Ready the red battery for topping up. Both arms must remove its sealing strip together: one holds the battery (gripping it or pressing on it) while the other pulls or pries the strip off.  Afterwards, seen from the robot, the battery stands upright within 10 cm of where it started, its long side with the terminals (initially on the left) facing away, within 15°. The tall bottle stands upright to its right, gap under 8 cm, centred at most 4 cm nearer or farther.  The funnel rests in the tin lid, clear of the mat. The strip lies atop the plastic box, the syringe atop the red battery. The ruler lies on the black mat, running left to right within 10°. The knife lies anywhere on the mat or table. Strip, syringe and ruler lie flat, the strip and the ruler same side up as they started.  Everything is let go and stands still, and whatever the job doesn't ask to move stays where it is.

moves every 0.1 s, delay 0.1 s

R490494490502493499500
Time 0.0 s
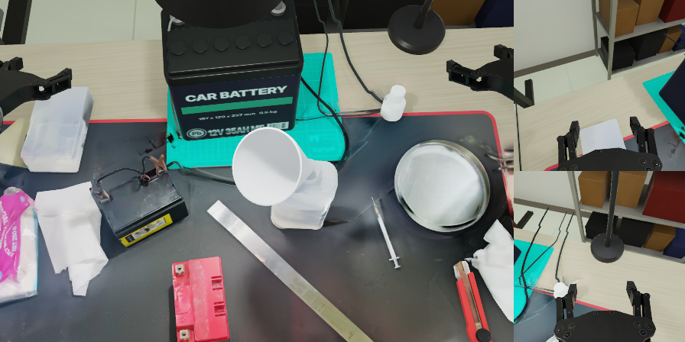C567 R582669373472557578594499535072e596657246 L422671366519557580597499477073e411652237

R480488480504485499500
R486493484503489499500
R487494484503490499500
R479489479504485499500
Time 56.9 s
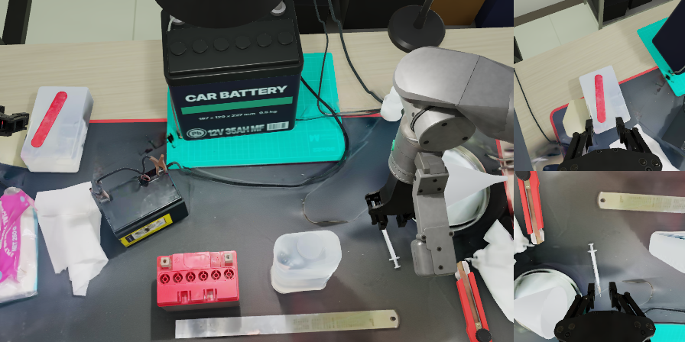C567 R552689312503598482402500482021e605581288 L414671346519582554596497471033e384587238

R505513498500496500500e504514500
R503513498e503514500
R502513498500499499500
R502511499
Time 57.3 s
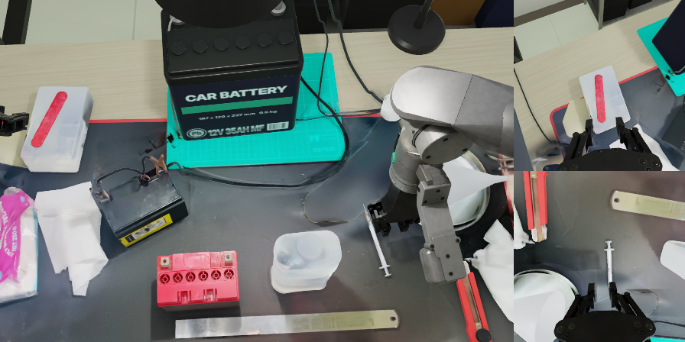C567 R553694312505598483403500475021e606585288 L414671346519582554596497471033e384587238

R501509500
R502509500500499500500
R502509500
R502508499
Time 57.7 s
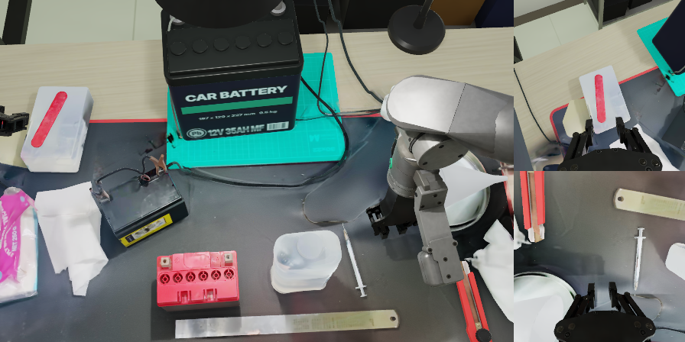C567 R554697312505598483403500474021e605588288 L414671346519582554596497471033e384587238

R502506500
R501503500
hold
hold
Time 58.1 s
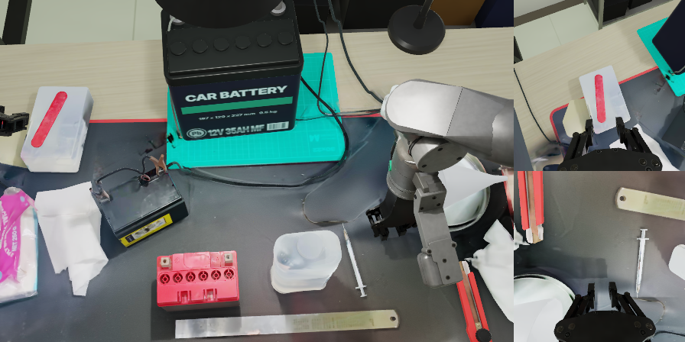C567 R554699312505598483403500474021e604589289 L414671346519582554596497471033e384587238

hold
R487501495495503499500
R473501491490505498500
R480501496494503498500
R485502497495503498500
R483502494493504498500
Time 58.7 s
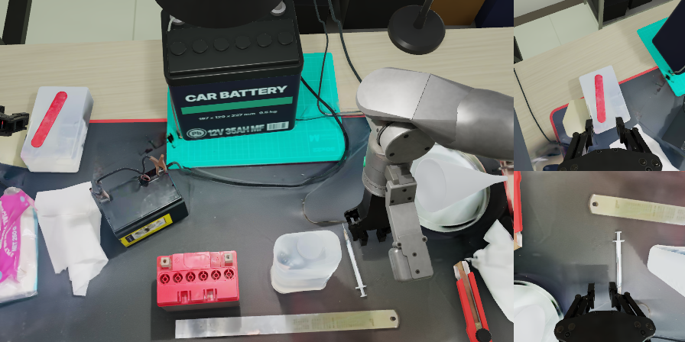C567 R546699309505596473402499479021e596590293 L414671346519582554596497471033e384587238

R482502494493503498500
R489502497495502498500
R496506499
R499510499
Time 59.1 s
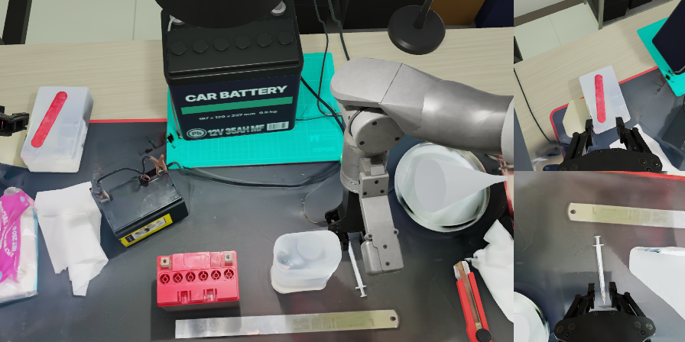C567 R539699307506593465401500483021e589591296 L414671346519582554596497471033e384587238

R501509499
R501507500
R501507500
R501507500
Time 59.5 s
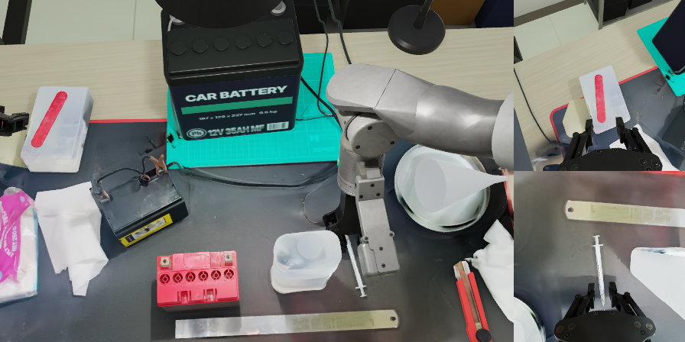C567 R539702307506593464401500483021e588593296 L414671346519582554596497471033e384587238

R501506500
R501506500
R501505500500501500480
R502504500500501500480
